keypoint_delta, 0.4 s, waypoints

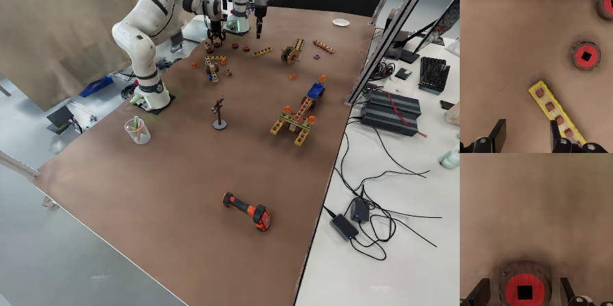R -112 750 1547, 0 100 0, 96 0 -27, 74. L 182 614 1384, 0 100 -1, 5 1 100, 48. Camera 765, -1 83 56, 100 2 0

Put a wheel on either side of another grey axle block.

R501500501495500500504499497 L500500500500500496500500505
